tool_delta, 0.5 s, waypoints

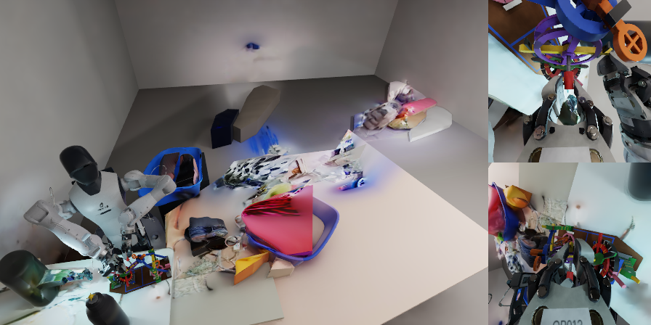R -702 1392 732, 67 71 -23, -72 54 -43, 7. L -737 1417 827, 3 70 -72, 2 -72 -70, 17. Camera 1658, 0 62 78, 100 0 0

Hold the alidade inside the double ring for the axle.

R501501500500500500493 L501501502500500500483
